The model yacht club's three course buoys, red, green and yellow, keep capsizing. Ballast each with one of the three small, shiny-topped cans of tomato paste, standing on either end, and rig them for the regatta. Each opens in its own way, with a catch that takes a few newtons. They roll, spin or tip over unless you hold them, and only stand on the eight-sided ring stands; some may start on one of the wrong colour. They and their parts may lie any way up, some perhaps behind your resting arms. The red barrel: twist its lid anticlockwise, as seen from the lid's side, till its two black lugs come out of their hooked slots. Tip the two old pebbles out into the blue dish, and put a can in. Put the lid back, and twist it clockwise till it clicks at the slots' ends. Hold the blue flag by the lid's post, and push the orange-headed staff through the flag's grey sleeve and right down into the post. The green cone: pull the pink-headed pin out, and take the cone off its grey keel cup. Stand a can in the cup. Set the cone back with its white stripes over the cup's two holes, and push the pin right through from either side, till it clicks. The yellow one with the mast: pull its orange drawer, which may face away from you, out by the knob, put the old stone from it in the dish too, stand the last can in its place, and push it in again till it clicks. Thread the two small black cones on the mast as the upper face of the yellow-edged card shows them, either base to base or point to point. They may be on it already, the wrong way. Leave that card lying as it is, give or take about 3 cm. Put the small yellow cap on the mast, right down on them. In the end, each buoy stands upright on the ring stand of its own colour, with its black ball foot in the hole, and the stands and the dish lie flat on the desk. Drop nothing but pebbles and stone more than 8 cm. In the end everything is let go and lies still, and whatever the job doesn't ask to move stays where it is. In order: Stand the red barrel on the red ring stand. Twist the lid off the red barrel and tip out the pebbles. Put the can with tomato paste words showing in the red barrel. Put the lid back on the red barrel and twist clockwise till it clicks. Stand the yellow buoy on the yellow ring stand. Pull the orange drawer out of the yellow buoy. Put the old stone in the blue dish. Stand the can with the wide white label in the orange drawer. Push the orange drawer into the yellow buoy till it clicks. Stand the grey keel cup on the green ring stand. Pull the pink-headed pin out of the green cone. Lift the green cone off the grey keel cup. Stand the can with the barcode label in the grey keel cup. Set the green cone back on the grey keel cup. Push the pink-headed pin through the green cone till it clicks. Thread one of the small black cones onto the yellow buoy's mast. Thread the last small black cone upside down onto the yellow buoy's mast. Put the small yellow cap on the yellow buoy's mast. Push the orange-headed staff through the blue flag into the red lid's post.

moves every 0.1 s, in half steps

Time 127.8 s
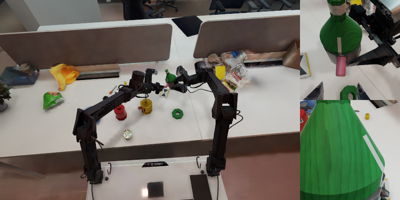C555 R534687408414549514521511597068 L520674395576545547565454439034

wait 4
L513510509
L526520520498502500500
L534526525
L534528523
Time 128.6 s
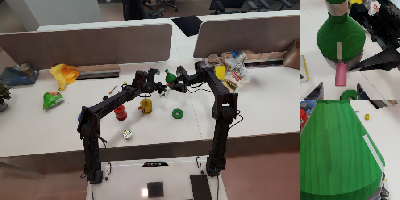C555 R534687408414549514521510597068 L524677398576545546564454439034

L529516518
L525510516
L513506511
L506506506
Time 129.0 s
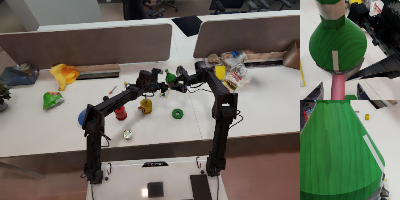C555 R534687408414549514521510597068 L527678400576545546564454439034

L502504504
L502504504
L502504502500500498466
L502504504500500498466
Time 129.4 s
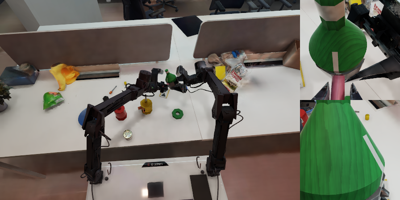C555 R534686408414548514521510597068 L527678400576544547564454439018

L500504502500500500479
L500504498500502500487
L500504498500502500487
L500504498500502500487
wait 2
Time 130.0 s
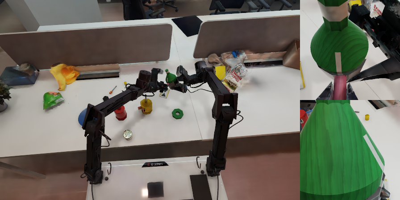C555 R534686408414548514521510597068 L528678401577544547564454439014

hold
hold
L485508481
L473512464
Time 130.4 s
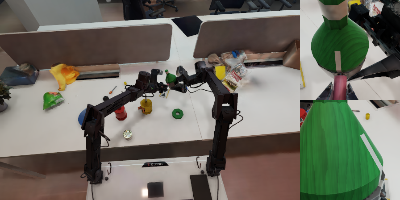C555 R534687408414549514521510597068 L527679400577543547563454438014

L462514453
R507496509 L462514447494500504490
R513496511 L477512460492500503490
R502496506 L478508470494498504490
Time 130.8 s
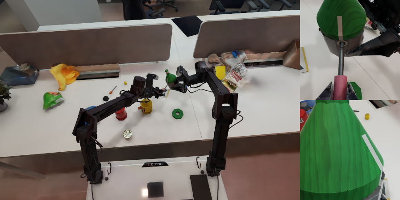C555 R535687409414549514522510597068 L521681392577544547564454439014

R494498500 L476508472
R492500495 L474508472
R492500495 L479508480
R494500498 L483506485
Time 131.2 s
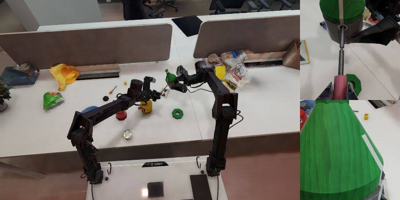C555 R535687409414549514522510597068 L517682387576545547565454440014

L485506485500498500490
L487502487
R500504498 L489492491
R502504498 L489484493504498496490
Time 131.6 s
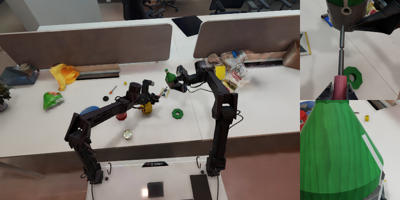C555 R534686409413548514521510597068 L515684384576547546565453440014

R502504500 L489488493
R502504500 L492488495
R502504500 L496486500
L498484504
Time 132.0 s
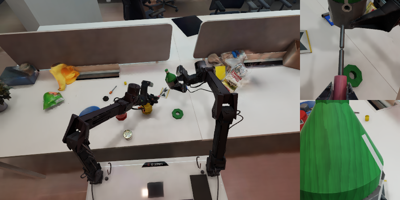C555 R534686409413548514521510597068 L514685383576546546565453441014

L498486504
L500486504
L500488502
L500494502
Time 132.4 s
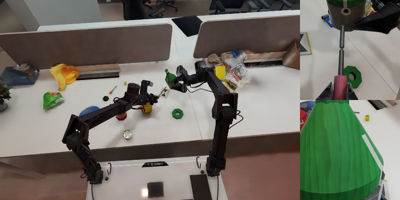C555 R534686408413548514521510597068 L513683383576545547565453440014

L500496502
hold
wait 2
L495520486504504506490
L489540467507508515490
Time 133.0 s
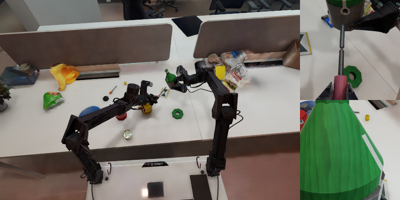C555 R534686408414548514521510597068 L513685382576546547565455439014

L486576443512514527490
L489600431517520535490
L490614423521522542490
L488616423523524544490
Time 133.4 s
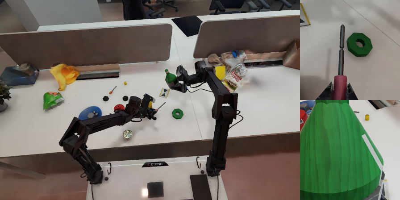C555 R534686409414548514521510597068 L510703368570558542565475428014

L488608429521524542490
L487600435521522540490
L491584457516514527490
L494574475509508517490
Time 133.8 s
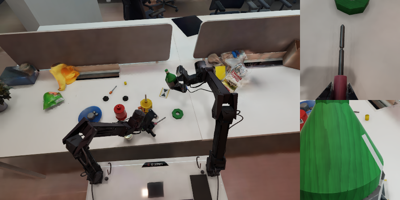C555 R534686409414548514521510597068 L509720356562567540558495419014

L496552494505504508490
L498538498
L498522498
L498514496
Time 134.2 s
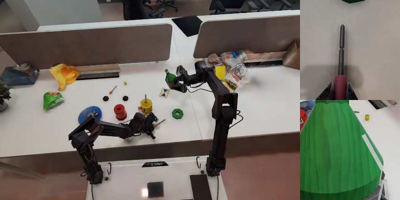C555 R534686409414548514521510597068 L508725356561567541557498418014

L496510496
L496510496
L496510496498500502521
L496510496498500502521
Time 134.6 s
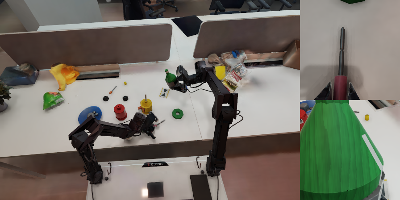C555 R534686409414548514521510597068 L508725356561567541557498418024

L496510496498500502517
L498506496
L498504498
hold
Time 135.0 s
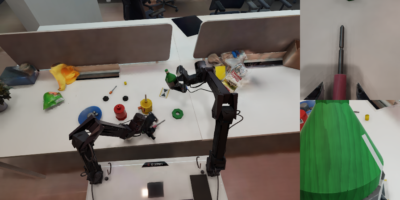C555 R534686409414548514521510597068 L508726356561568541557498418033

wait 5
R486502495508494501490 L485482493
R473504492518488501490 L471462486500498500500
R453506484532478503490 L475430506507492489506
R439502481542470503490 L488410529512486481506
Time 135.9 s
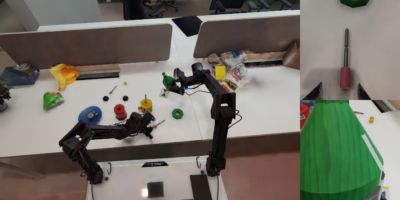C555 R530689407413548512515503599068 L505720355561566543559498419036

R437496481546468504490 L498392554514480471500
R439494481544470505490 L503380568517476465500
R455492484534476507490 L506370577521474462500
R467490487526482506490 L504366579521472462500
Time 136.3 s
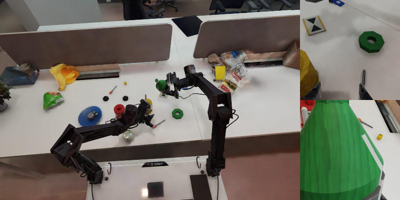C555 R519691404411545507497477597068 L505698368565547560570493429038

R481488492516488505490 L504362579521472460500
R492490495508494503490 L504362577521472460500
R494490496 L502370572521472462500
R496492496 L501380568519474465500
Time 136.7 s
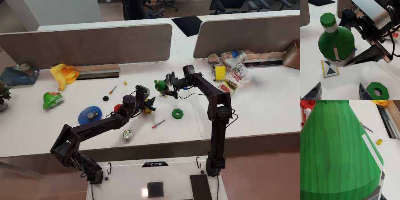C555 R518690404411544507494472596068 L506675382562524575579485440038

R496492496 L498410552514480473500
R496492498 L499430538512486479500
R496492498 L498460520507492489500
R496494498 L499478510504496494500
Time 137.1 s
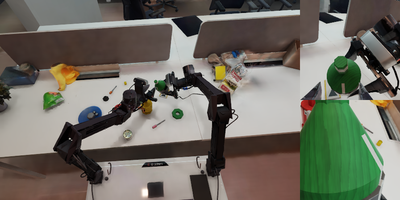C555 R518690404410543506493472596068 L506666388557514581581480446038

R498496498 L500486504
L500486504
L500486504
L500486504
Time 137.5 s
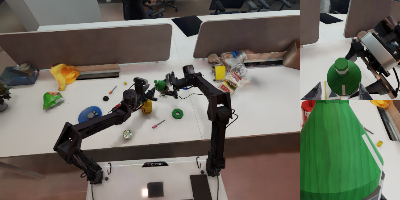C555 R518690403410543506493472596068 L506665388557513581582480446038

L500490502
L500494502
L500496500
hold
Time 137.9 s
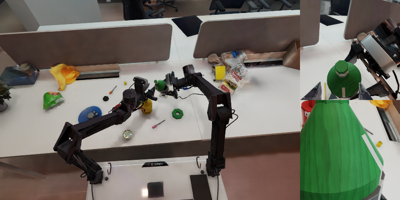C555 R518690403410543506493472596068 L506664389557512581582480446038

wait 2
L511502515498500498500
L522504532
L525508536
L523508534
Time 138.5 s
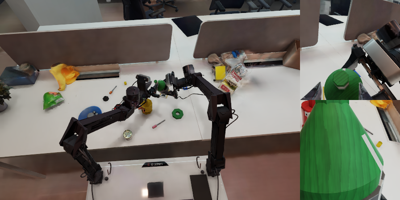C555 R518689403410543506493472596068 L510665394557512581582478446038

L520504526
L516502521
L509502511
L504504502
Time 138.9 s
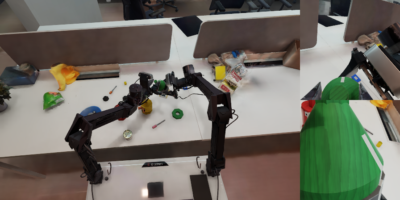C555 R518689403410543506493472596068 L512665398557512582582478446038

hold
hold
L500502500500500500462
L500502500500500500462
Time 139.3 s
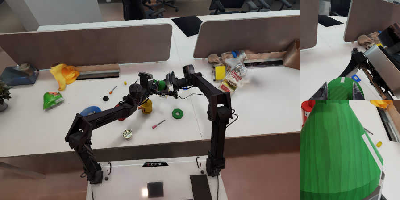C555 R518690403410543506493472596068 L512665398557512582582478446025

L500502500500500500475
L500502500500500500483
L500502500500500500483
L500502500500500500483
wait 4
L492486493
